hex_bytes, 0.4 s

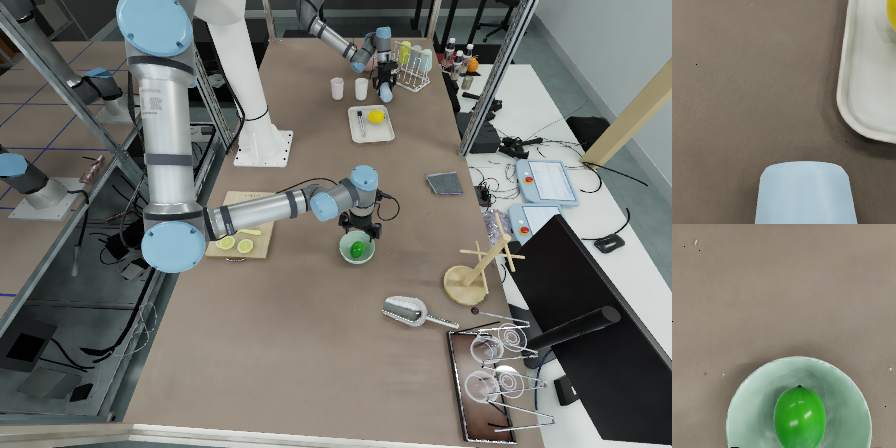R 61 890 548, 0 100 0, 91 0 -40, 88. L 262 978 1578, 10 94 -34, -96 0 -28, 68. Camera 1009, -2 83 56, 100 3 0

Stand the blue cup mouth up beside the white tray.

80080080080080080000082B7FE7757FF7FD808AF8
